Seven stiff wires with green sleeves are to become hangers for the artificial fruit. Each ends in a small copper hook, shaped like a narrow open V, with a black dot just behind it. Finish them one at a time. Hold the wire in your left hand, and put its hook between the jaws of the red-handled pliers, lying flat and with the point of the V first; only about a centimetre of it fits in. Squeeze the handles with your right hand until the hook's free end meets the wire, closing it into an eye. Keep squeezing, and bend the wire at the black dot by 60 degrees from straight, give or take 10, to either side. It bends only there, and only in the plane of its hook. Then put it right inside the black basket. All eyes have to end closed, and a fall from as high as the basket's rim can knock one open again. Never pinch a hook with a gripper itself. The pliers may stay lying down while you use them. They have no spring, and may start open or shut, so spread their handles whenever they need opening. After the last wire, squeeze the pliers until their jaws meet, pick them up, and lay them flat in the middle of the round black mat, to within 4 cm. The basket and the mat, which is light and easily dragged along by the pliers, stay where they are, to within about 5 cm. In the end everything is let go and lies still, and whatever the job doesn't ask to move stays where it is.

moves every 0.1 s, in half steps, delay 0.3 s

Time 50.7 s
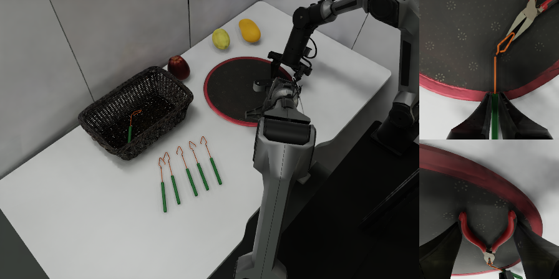C557 R560708438477593473582503443061 L548707402496594534600500510007

L510498507501466502495
L511498506501464502495
L510498507501468502494
L504498505501480502494
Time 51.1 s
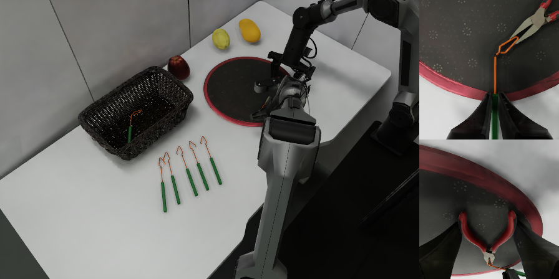C557 R560708438477593473581503442061 L549707402491594532596500527007

L501498502501492502494
hold
hold
hold
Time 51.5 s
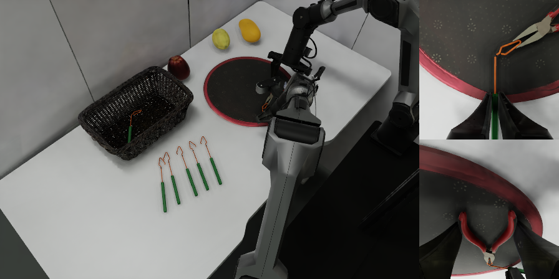C557 R560708438477593473581503442061 L551707403485594531591501541007

hold
hold
hold
hold
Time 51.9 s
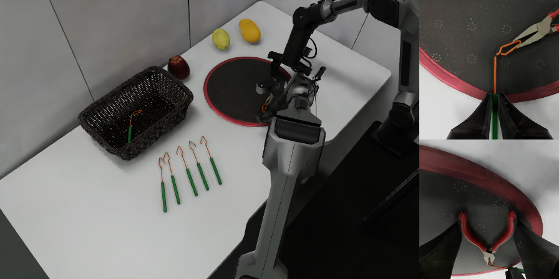C557 R560708438477593472581503442061 L551707403485594531591501542007

R500500500500500500514 L496500500
R502500499500500500514 L496498500
R502500499500500500510 L489488490
L485478481
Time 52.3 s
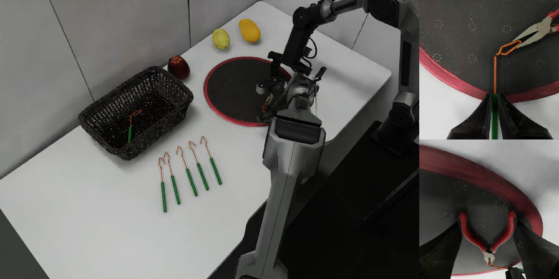C557 R560708438477593472581503442063 L551707403485594531591501542007

R500480500 L479454474
R500460500 L479438472
R499458498 L470432474
R498460501 L461434474
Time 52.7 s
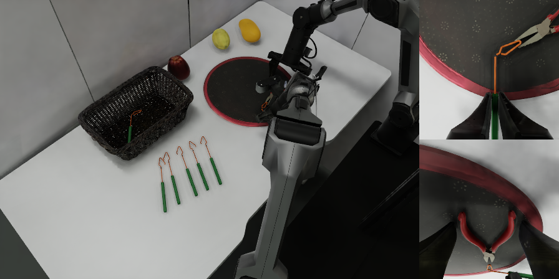C557 R560708438477593472581502442074 L550704402484594532591501542007

R499474503 L445446477496504500494
R498484501 L434458480496508500494
R497488503503498501460 L423470485496510500494
R497488503503498501460 L422476488497510499494
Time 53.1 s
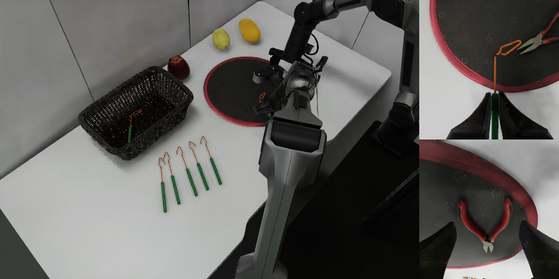C557 R560704437477593472580502441074 L546691400484593534591501541007

R497498503503498501460 L420482488497510499494
R497510503503498501478 L421486490497510499494
R497516503503498501490 L422488494499512498494
R497524503 L421490497501512497494
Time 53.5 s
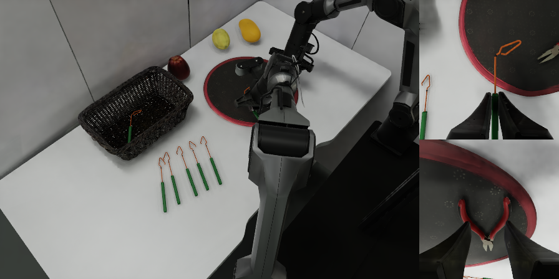C557 R560703437477593472580501440034 L532684399484593534592502538007

R498526501 L421490497501512497494
R501526497 L420490499503512497494
R501520497 L420490499504512498494
R498516496 L420488504505512497494
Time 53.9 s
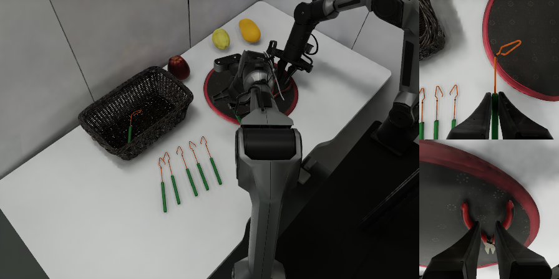C557 R560705438477593473580502440018 L518681398485593534594502534007

R498512496 L419486506508512498494
R498510496 L420486508508512498494
R498506496 L420488508508512498494
R498504496 L420492508508512498494
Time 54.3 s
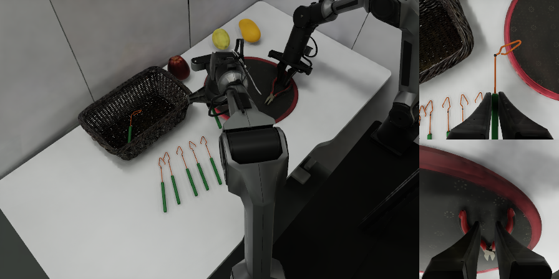C557 R560707438477594473581502441018 L504680397488593535596502529007

R498504496498498501531 L419500506505512497494
R498504496500498500531 L419504506505512497494
R498504496500498500518 L418506505505512497494
R498504496 L419508502504512498494
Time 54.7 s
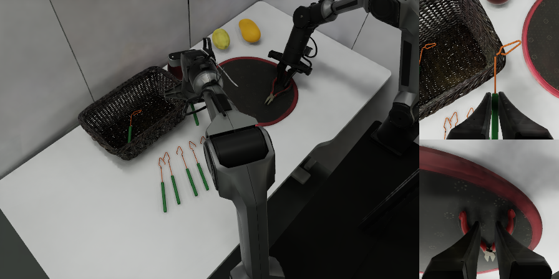C557 R560707438477594473581503441024 L490677398489591539597501523007

R498504496 L419510502504512498494
R499504498 L419510502505512496494
R501504497 L419512502505512496494
R501504497 L419514502505512496494
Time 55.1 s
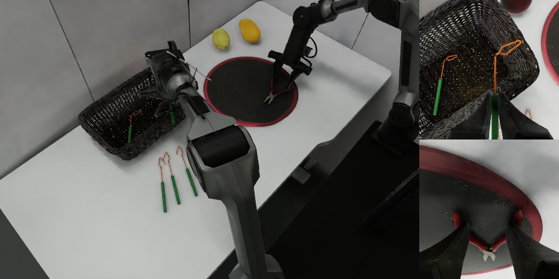C557 R560708438477594473581503441044 L476676399491590543598502518007

R501502497500500500484 L421518501503512497494
R501502497498500501484 L421522501503512497494
R500486500498500501490 L429534500500512496494
R500468500 L434546500497512495494
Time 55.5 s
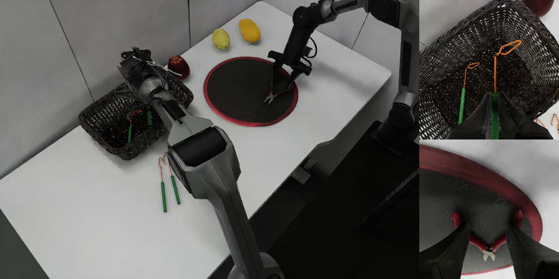C557 R560708438477594473581503441042 L461677399493589545599501512007

R501462502 L462566498493508494494
R500458504 L488580497490506493494
R497464508 L504582498489504494494
R500474509 L507576501489502496494
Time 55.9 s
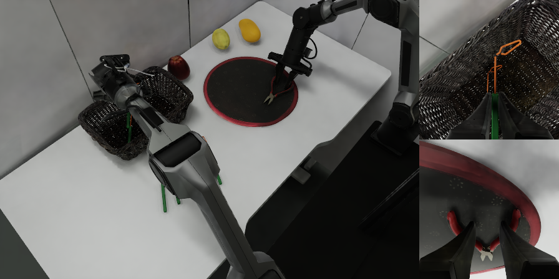C557 R560708437478593472581502442029 L449680399495589546600501508007

R500480509 L505554502495502498494
R500482509 L503546503496502500494
R500482509 L503544503
R500482509 L503544503497500497494
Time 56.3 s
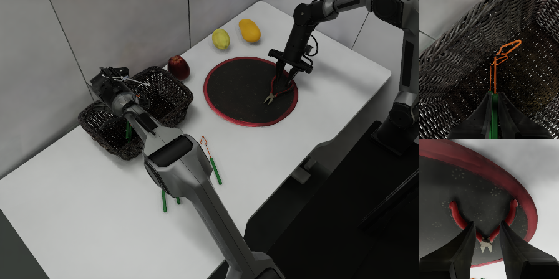C557 R560705436477593471581502442029 L448692398498592539600499506007

R500486509504502500540 L505544502497500497494
R501492506502502499540 L505540502
R502496504502502499540 L503532503497500499494
R501500502500500500525 L503528503
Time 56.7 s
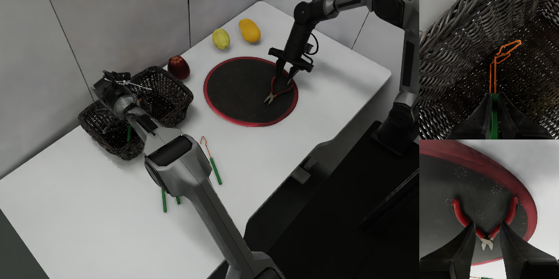C557 R560703437477593472581502442036 L448697398498593537600499506007

R500500500500500500512 L505530502497500497494
L503530503
L503526503
L504518505
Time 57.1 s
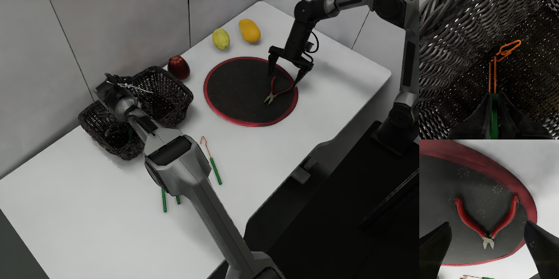C557 R560702438477593472581503441086 L448701397498593536600500506007

L503512505
L503512505
L503510505
L503510505
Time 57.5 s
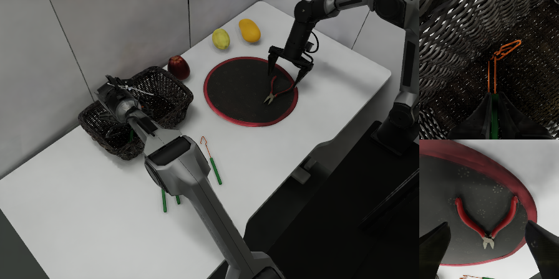C557 R560702438477593472581503441087 L448703397499594534600499506007

L502508504
L503506503
L503504501
L503502501
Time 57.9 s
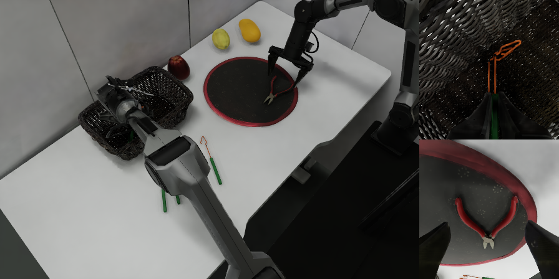C557 R560702438477593472581503441087 L448704398499594535600499506007

L504502498
L504502498
hold
hold
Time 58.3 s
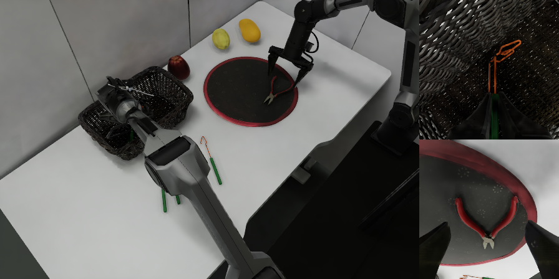C557 R560702438477593472581503441087 L448704398499594535600499506007

hold
hold
R500510500 L500498500498500501514
R498520501 L500496500498500501510
R498526501 L503470497500500500507
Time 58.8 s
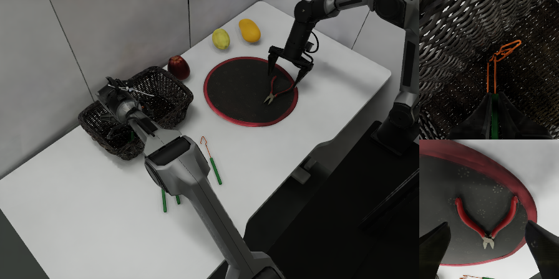C557 R560702438477593472581503441087 L448704398499594535600499506007

R499530503 L504444494
R500530500 L509422487
R501528497 L512406483503500503500
R503524497 L523408474
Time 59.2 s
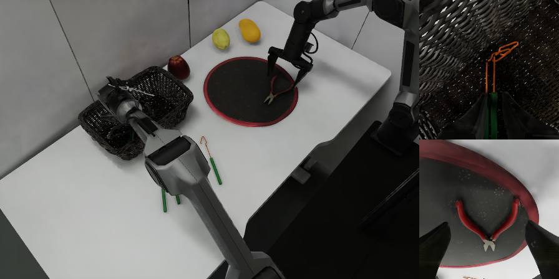C557 R560704438477594473581503441087 L449703398500594534600498506017

R500518496 L532420463505500502500
R500514496 L545438455504498500500
R500512496 L550450455507498501500
R500512496 L558462458507496501500
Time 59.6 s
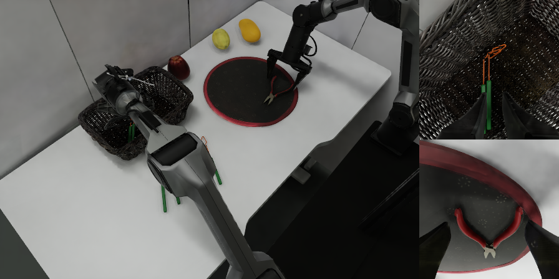C557 R560706438477594473581503442087 L451690395499593536600499505017

R500512496 L564470462507496501500
R501510497 L569480464503494503500
R501506497 L572486465501492502500
L573494467501490502500
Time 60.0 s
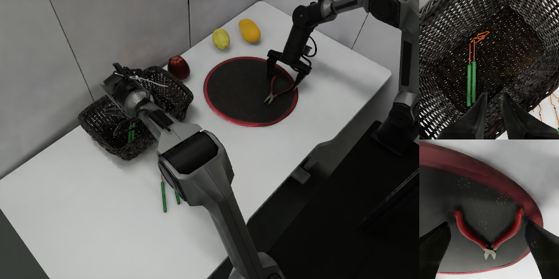C557 R560707438477594473581503442087 L459683387499593537600498506017

L570500466499488503500
L569506468497488503500
L570508470497488503500
L571512472497488503500
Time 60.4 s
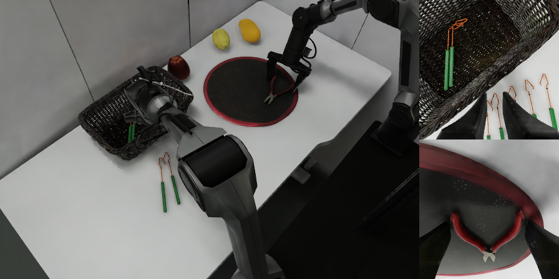C557 R560708438477593473581503441087 L473681380499593537600498510017

L570516474497486503500
L570522479499486503500
L569526482499486503500
L566532485501484502500
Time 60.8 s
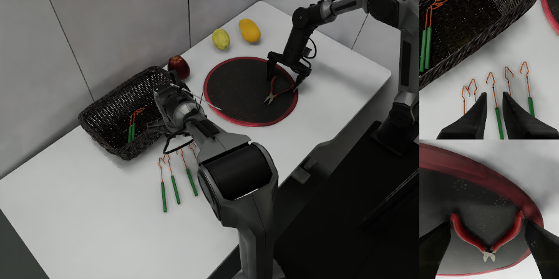C557 R560708438477593473581503441087 L485682375496594535599498515017

L565536488502484504500
L556542492503486503500
L548548495503488503500
L529552500503492503500
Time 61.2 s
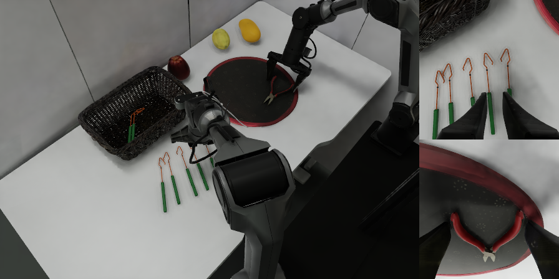C557 R560708438477593473581503441087 L499688371494594532597499523017

L512556501
L501544502
L498540501
L498536501
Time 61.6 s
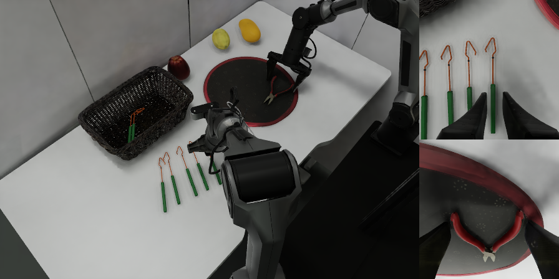C557 R560708438477593473581503441087 L507696370491594533596499529017

L498534501
L498532501
L498526501
L498524501
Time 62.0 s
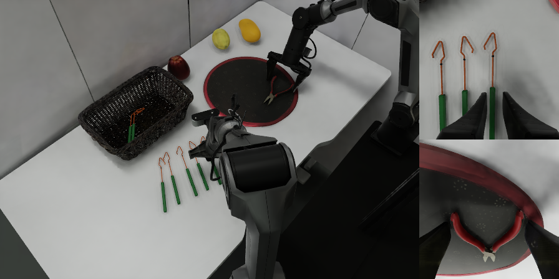C557 R560708438477593473581503441087 L507701370490594533595499530017

L497522499
L497522499
L497522499
L497520499
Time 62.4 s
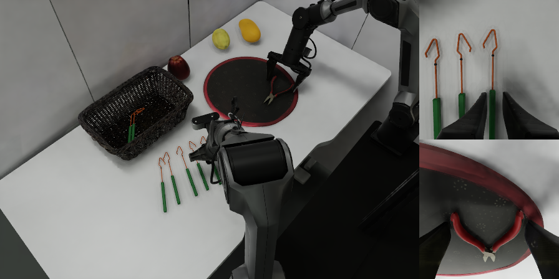C557 R560708438477593473581503441087 L507705370490594533595500530017

L497514499
L499510498
L499508498
L498506496
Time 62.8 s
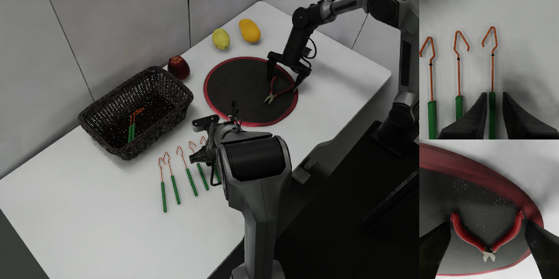C557 R560708438477593473581503441087 L507708370490594533595500530017

L499506498
L499506498
L497504499
hold
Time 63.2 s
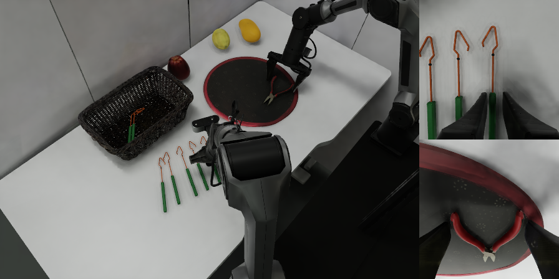C557 R560708438477593473581503441087 L507708370490594533595500530017

hold
hold
L500500500500500500484
L500500500500500500484
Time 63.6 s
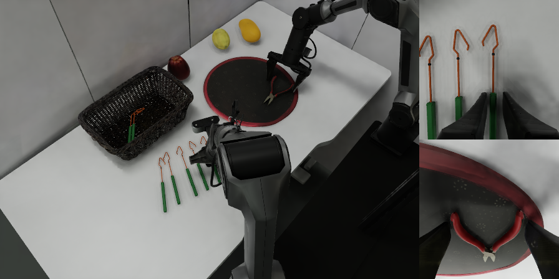C557 R560708438477593473581503441087 L507709370490594533596500530017

L500500500500500500494
L499500498500500500495
L500500500500500500495
L500486500
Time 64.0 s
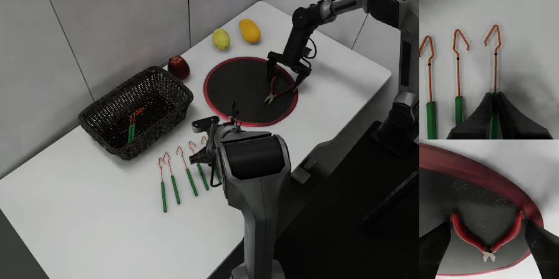C557 R560708438477593473581503441087 L507709370490594533596500529007

L500472500
L508460507500514500495
L519450518500526500495
L529458530502538499495
L536468534502544499495
L538478535502548499495
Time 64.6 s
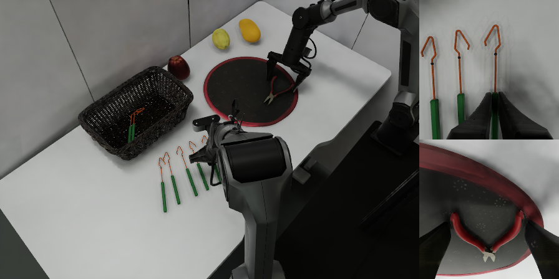C557 R560708438477593473581503441087 L507706370491594532597501526007

L540486534502548499495
L542492534499548498495
L544496533499548498495
L544498533499550498495
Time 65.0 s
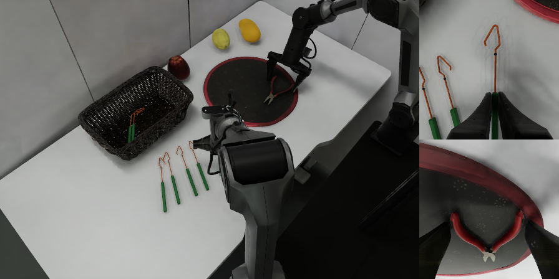C557 R560708438477593473581503441087 L512702375499594535600501502007

L545498535499550498495
L545498536499550498495
L548498537501548497495
L550502541501548497495
